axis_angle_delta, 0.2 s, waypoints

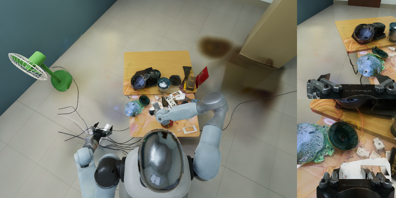R 459 -9 77, 47 20 -86, 43 -90 3, 49. L 301 335 244, 78 -20 -59, -25 -97 0, 104. Camera 4 32 1358, 40 -1 -92, -2 -100 0

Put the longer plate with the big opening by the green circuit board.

right position: -0.8 1.0 -0.2; rotation: 0.85 -0.25 0.47 1.0; gripper: 3.5
